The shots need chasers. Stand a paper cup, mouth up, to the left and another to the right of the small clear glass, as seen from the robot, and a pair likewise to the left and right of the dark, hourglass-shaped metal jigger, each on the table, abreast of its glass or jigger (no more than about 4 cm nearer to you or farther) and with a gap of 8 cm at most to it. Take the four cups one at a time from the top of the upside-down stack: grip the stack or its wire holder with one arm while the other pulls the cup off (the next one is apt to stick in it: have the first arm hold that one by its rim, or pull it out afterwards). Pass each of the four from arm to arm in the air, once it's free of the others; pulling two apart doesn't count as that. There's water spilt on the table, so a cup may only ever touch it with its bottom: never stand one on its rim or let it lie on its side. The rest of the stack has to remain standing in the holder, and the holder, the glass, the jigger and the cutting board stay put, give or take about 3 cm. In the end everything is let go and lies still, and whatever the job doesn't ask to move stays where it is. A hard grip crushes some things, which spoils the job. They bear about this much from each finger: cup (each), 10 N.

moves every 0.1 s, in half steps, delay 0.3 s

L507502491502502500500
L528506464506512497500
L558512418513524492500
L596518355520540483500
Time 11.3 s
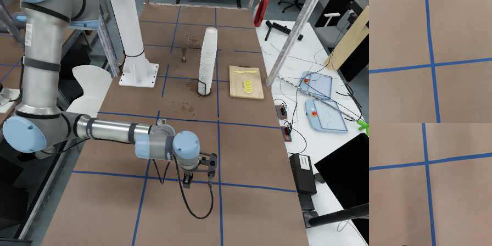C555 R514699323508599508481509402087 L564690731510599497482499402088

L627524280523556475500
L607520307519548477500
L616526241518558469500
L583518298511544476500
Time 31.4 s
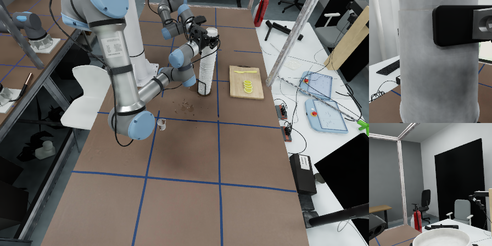C555 R547642502564502577576510436070 L542672498547538420414500449082

R504382498
R501360496
R501362496
R501368496
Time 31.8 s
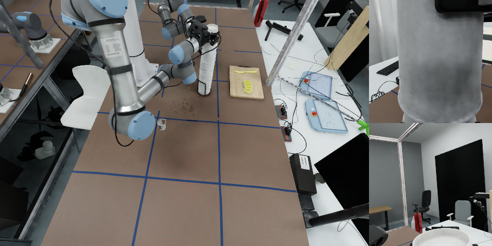C555 R546634502564502577577510437070 L542671498547538420414500449082

R499394496
R499416496
R499444496
R502464498
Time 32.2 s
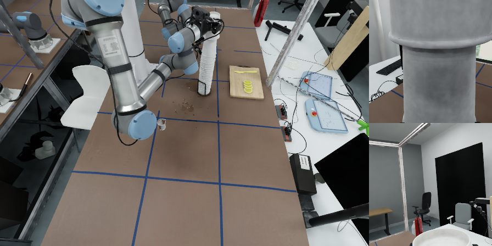C555 R546620502564501577577510437070 L542672498547538420414500449082

R502480498
R502488498
R502492498
R502494498
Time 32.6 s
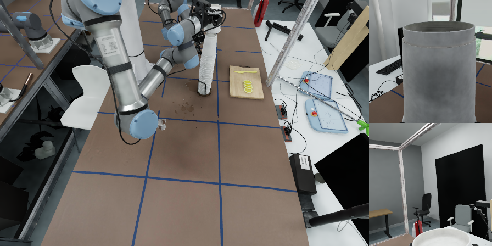C555 R546612502564502577577510437070 L542672498547538420414500449082

R502496498
hold
hold
hold
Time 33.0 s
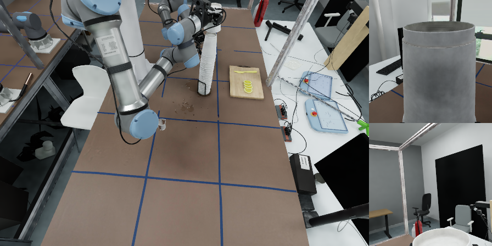C555 R546611502564501577576510436070 L542672498547538420414500449082

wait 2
R500502500469500466500 L500500500500500500506
R500502500441498431500 L500500500500500500506
R500502500414498398500 L498500500500500500506
R500500500398498376500 L498500502500500500506
R500500500390498367500 L499500504
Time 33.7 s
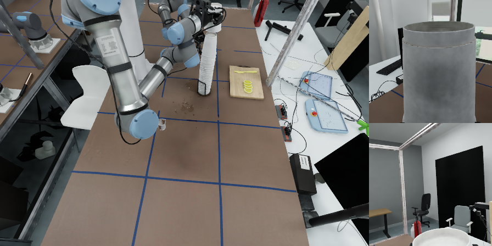C555 R547611502564501577577505436070 L542672498547538420414500449082

R500500500386498363500 L497500504
R500498500410498392500 L497500504
R498500500410498391500 L497502506
R498500502405498387500 L495502507
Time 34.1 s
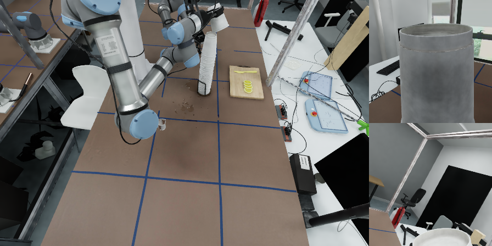C555 R547611502564502577566447446070 L542672498547538420414500449088

R498500502424498409500 L495502507
R498502502417498402500 L495502507
R498502502412498394500 L495504507
R500502502429498414500 L495504505
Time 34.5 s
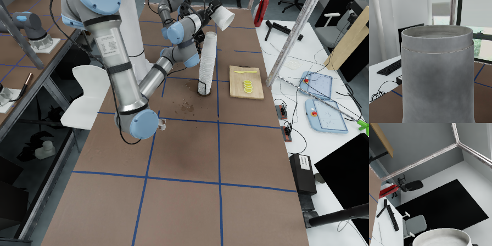C555 R547611502564501577530407477070 L542671498547538420414500449088

R500502502419498403500 L495504505
R500502502412498394500 L495504505
R498502502400496380500 L495504505
R498502502391496369500 L495504505
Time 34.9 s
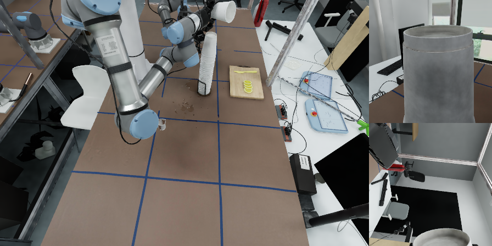C555 R547611502564501577490401510070 L541671499547538420414500449088

R498502502386496363500 L494504503
R498502502381498360500 L494502503
R500502500410498391500 L494502503
R500504500436498421500 L494502501
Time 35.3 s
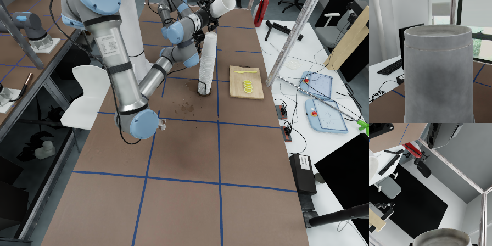C555 R547611502564501577447428545070 L541671500547538420414500449088

R500504500460500453500 L496504501
R500504500479500474500
R500504500489500489500
R500504502495500495500
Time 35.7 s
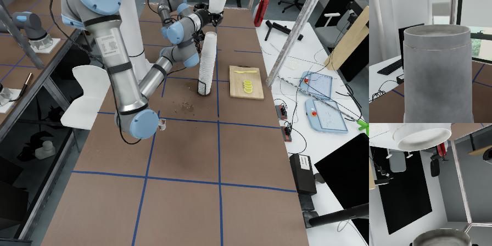C555 R547611502564501577424484563070 L541671500547538420414500449088

R500504502
hold
hold
hold
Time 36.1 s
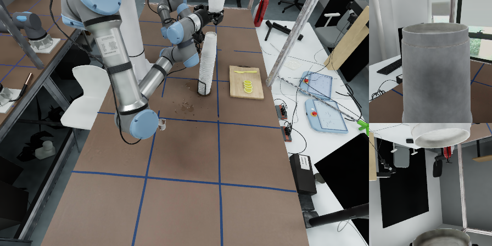C555 R547611502564501577423491564070 L540672500547538420414500449088

hold
L495454511
L489410522
L484364532
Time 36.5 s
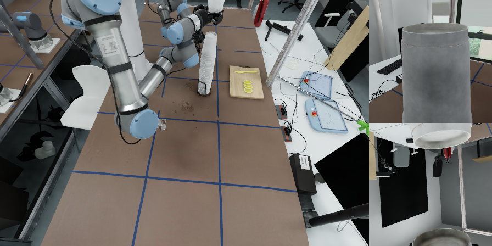C555 R547611502564501577423491564070 L540672500547538420414500449088

L481336543
L480322547
L483360538
L483358538
L481354539
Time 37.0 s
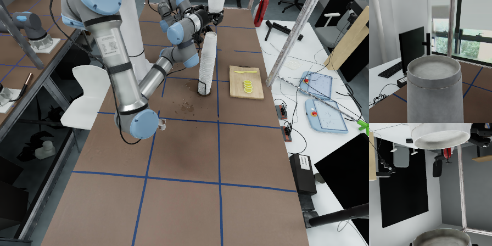C555 R547611502564501577423491564070 L539658503547538420414500450088

L479338541
L477322543
L482360535
L482356536
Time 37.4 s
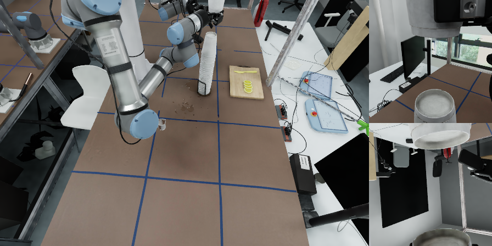C555 R547611502564501577423491564070 L537641507547538420414500449088

L480352537
L479336541
L482360535
L485390528
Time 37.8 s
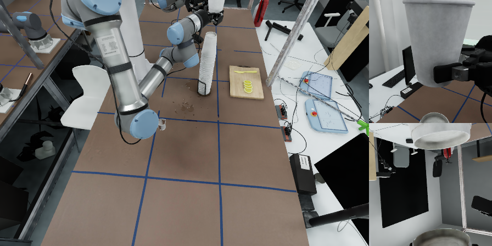C555 R547611502564501577423491564070 L534623512547538420414500449088

L490430519
L494458513
L497476506
L497486504
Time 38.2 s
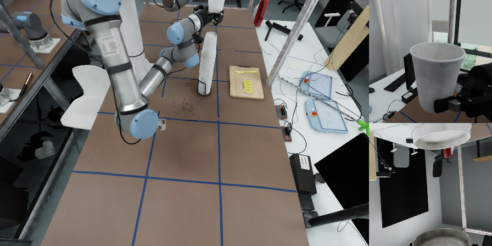C555 R547611502564501577423491564070 L532606516547538420414500449088

L498490502
L498494502
L498494502
hold
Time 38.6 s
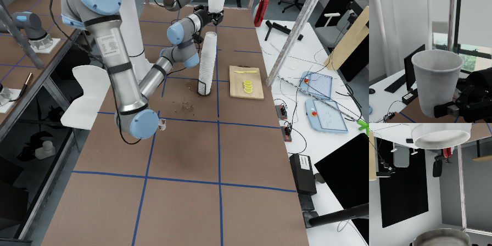C555 R547611502564501577423491564070 L532603517547538420414500449088

hold
hold
hold
hold
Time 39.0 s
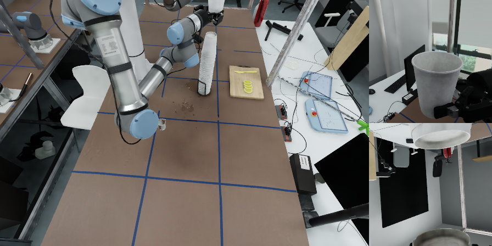C555 R547611502564501577423491564070 L532602517547538420414500449088

hold
L519504471
L555506408498502498500
L590504350498500496500
L598502336
L578500369
L552500415
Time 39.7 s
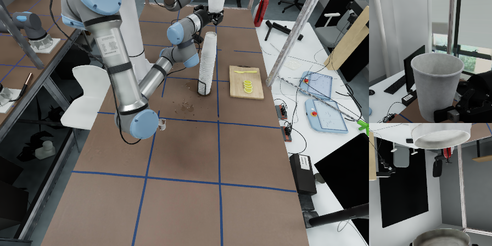C555 R547611502564501577423491564070 L534602513547538420414500450088

L528500454
L515500478
L507500489
L503500496
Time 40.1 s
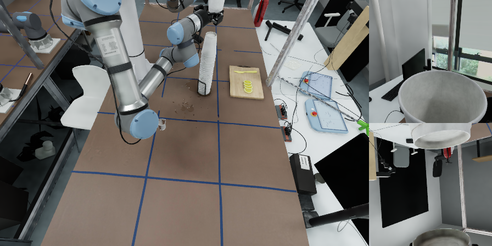C555 R547611502564501577423491564070 L543602497547536420414501449088

L502500498
hold
hold
hold
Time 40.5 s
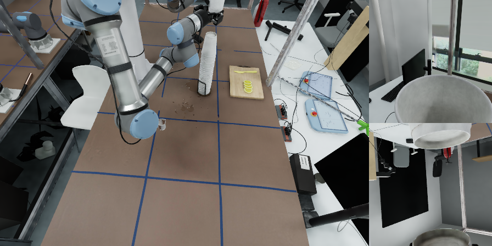C555 R547611502564501577423491564070 L545602495547536420414501449088

L500500500500500498494
L500500500500500498494
L500498500500500498494
L500498498
L500498498
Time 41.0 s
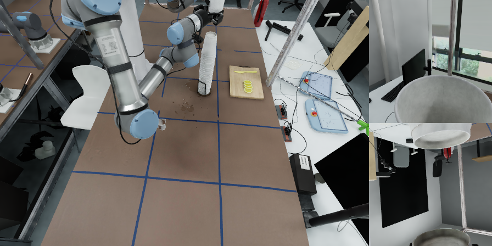C555 R547611502564501577423491564070 L545602495548536420414501449088

L499496496
L499496496
L501494496
L501494496
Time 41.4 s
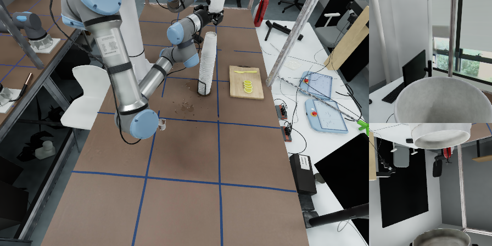C555 R547611502564501577423491564070 L545602495548536420414502449082

L501494496
L502492498
L502494500
L502494500
L500494500
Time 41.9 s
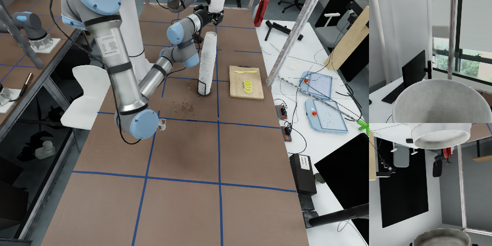C555 R547611502564501577423491564070 L545601494548535420414502449082

L500494500
L500492500
L500492500
L500492500
L500492500
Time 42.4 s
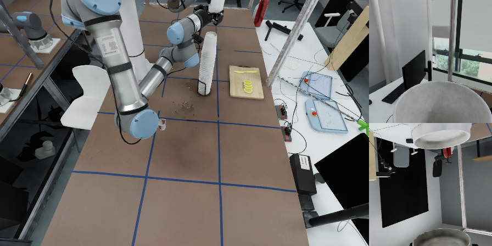C555 R547611502564501577423491564070 L545600494548536420414502449082

L500490500
L500492500
L500500500
L500500500
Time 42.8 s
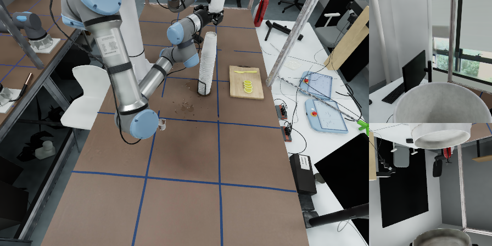C555 R547611502564501577423491564070 L545600494548536420414502449082

L500502500
hold
R498502498500500502518
R498502496500500502518 L500504500
R495500495500500500518 L500504500
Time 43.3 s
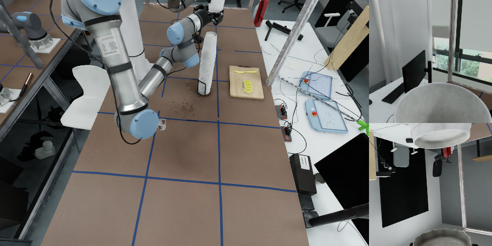C555 R547611502564501577423491564070 L545599494548536420414502449082

R495498495500500500518 L500506500
R496498497500500500510 L500506500
R498498498 L500504500
hold
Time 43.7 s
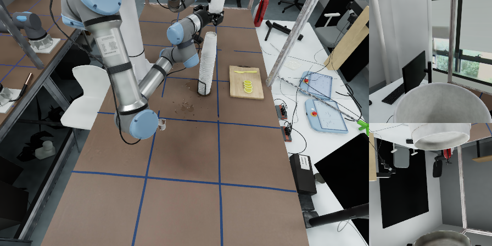C555 R547612502564501577423490564082 L545599494548535420414502449082

hold
hold
hold
R495520495
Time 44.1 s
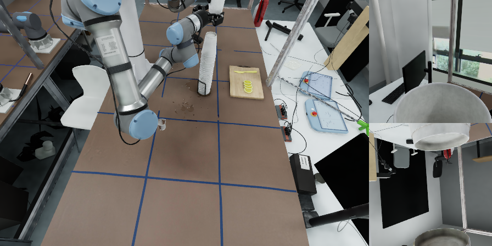C555 R546612501564502577424490564087 L545600494548536420414502449082

R483572480
R464638456499500496500
R443696433
R427716415
R429690416
R446634436
R464582458
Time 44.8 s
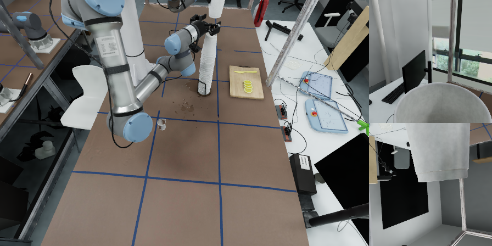C555 R543625497564501577423491564087 L545600494548536420414502449082

R481544476
R491524489
R495512495
R498506498
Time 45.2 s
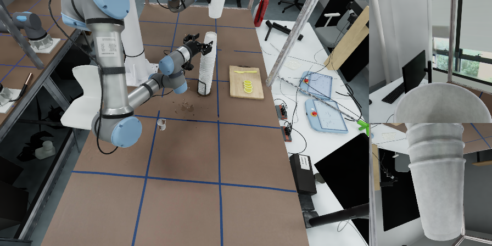C555 R536643489564500577423492564087 L545600494548536420414502449082

hold
hold
R502498502
R502498502
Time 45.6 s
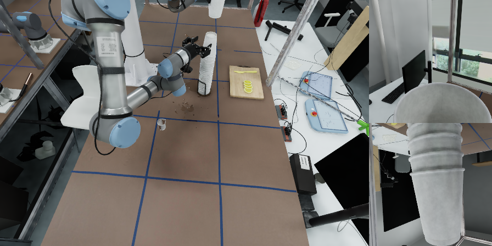C555 R535645488564501577423492564087 L545600494548536420414502449082

R502498502 L505508505
R502498502 L513530525500494502500
L527562553500488502500
L542600591501478504500
L553634630499472504500
L558662670499464504500
L559680710499458504500
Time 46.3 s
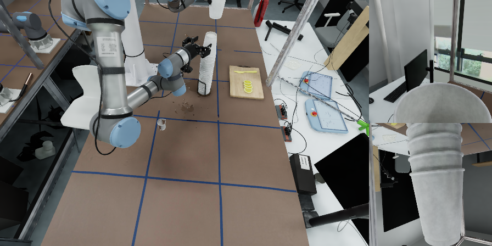C555 R535645488564501577423492564087 L547603497549536421415501447082

L544642672499466504500
L539642699498464502500
L530636724498460502500
L521606683498468500500
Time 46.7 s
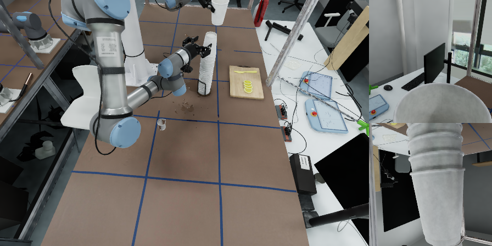C555 R535645488564501577423492564087 L554621515560536428423500436082

L515604714498464500500
L508596735498462498500
L504572691498470498500
L497566712498466496500
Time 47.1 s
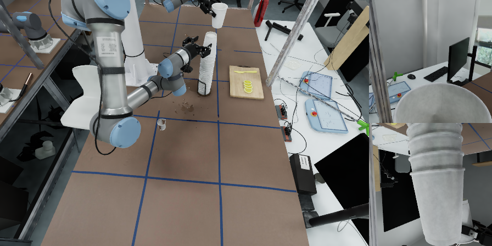C555 R535645488564501577423492564087 L559637539570537438434499425082

L490552723498466496500
L484540736499464494500
L479526734499464492500
L477512713499468492500
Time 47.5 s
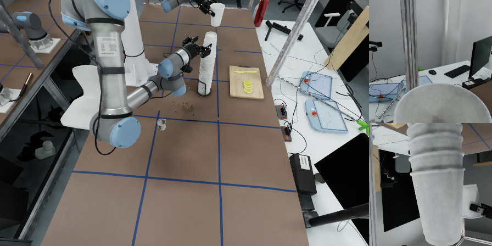C555 R535645488564501577423492564087 L560647565578535449445499416082

L478502676499474492500
L482498629499482494500
L486496582499488496500
L492498545500494498500
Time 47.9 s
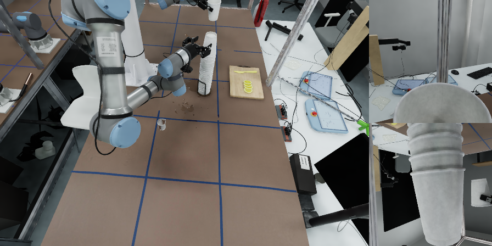C555 R535645488564501577423492564087 L558651592586533461458500409082

L495498523
L495500511
L497500504
hold
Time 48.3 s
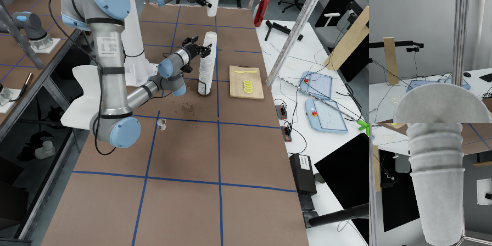C555 R535645488564501577423492564087 L557650605589531466464500407082

hold
hold
hold
hold
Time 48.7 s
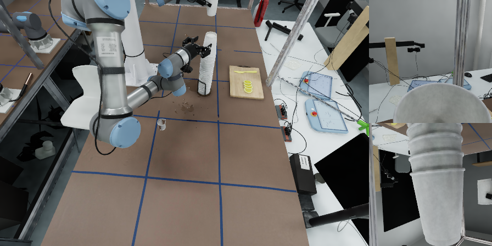C555 R535645488564501577423492564087 L557650606589531466465500407082

L498522496
L487578490501498504500
L465660482501498506500
L433750478501496508500
L437720482501496508500
L400766489503498508500
L417698496503498506500
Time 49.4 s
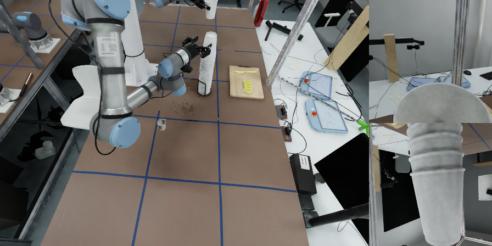C555 R535645488564501577423492564087 L554662604589532467465500406082

L378738507503500506500
L403680510
L364712523
L340718538502502504500
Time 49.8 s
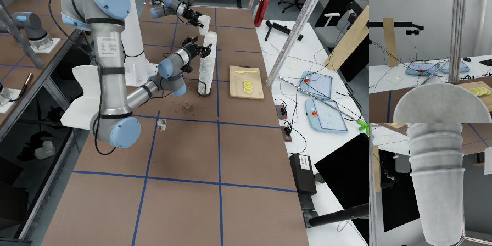C555 R535645488564501577423492564087 L545687603588535468466499406082

L365674535
L364660543
L390620538
L421584528
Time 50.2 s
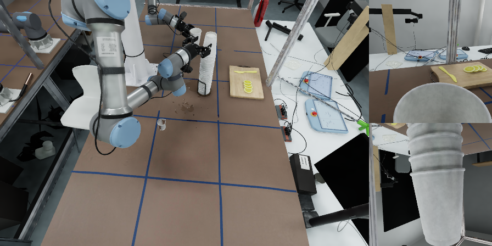C555 R535645488564501577423492564087 L530712605587537468466499406082

L450552518
L473528509
L489514505
L494508503
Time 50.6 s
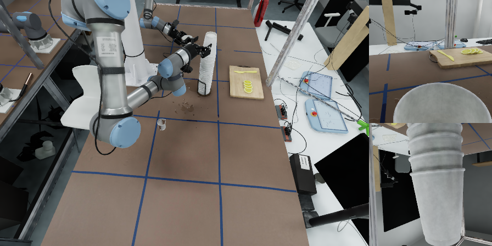C555 R535645488564501577423492564087 L516728609587538468465500406082

hold
hold
hold
L504498499
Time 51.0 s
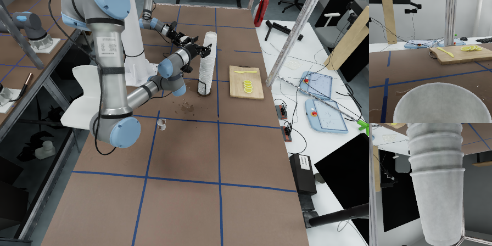C555 R535645488564501577423492564087 L513731610587538468465500406082

L504496499
L504496499
L504496499
L502498500
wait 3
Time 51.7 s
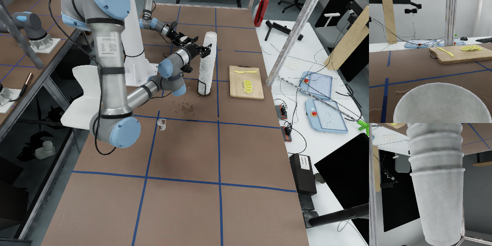C555 R535645488564501577423492564087 L513731610587538468465500406082

R500500500528500533500 L500506502
R500500500557500565500 L503510506
R500500500557500565500 L503510506
R500500500569500582500 L505514507
R500500500574500587500 L505514505
R500500500571500584500 L505514505
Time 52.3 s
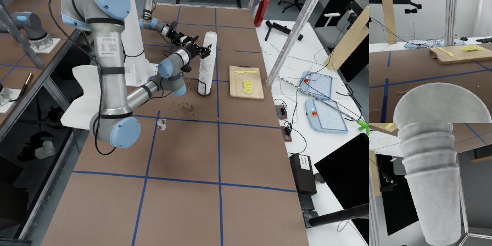C555 R535645488564500577425478562087 L514731610587538468465500406082

R500500500576500591500 L504514503
R500500500576500593500 L502516502
R502500500574500591500 L502516502
R502500500576500593500 L500514500
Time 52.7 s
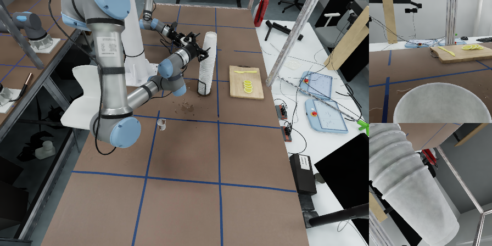C555 R535645488564500577440437549087 L514732611587538468465500406082

R502500500576500593500 L500514500
R500500500574500589500 L500512500
R500500500559502571500 L500510500
R500500500559502571500 L500510500
